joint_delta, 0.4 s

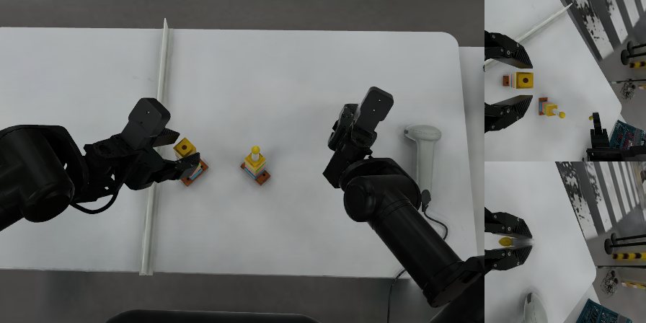R joints -37 -27 50 -68 -76 2 -46, 594 -270 51, 69 -25 -67, -43 -90 -10, 13. L joints -56 55 -66 -114 70 45 13, 461 94 171, 45 -46 -77, -70 -71 1, 51. Camera 116 -23 1155, 31 1 -95, 2 -100 0

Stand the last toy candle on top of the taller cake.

R562479424353379486456487 L492539519453538516516501
